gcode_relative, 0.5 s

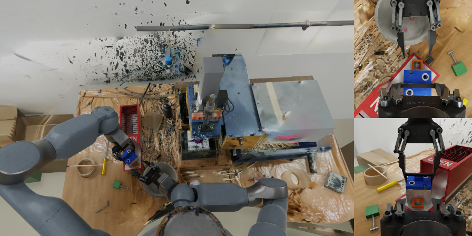R 387 182 84, 60 66 -44, 74 -67 -1, 55. L 435 230 104, -14 -12 -98, -69 72 1, 69. Camera 48 24 1187, 47 -3 -88, -5 -100 1

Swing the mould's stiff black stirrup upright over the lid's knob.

T1 G91 G1 X2.3 Y2.4 Z12.2 A1.6 B-1.5 C1.9 S54.6
T2 G91 G1 X0.0 Y0.0 Z0.0 A0.0 B0.0 C0.0 S28.0
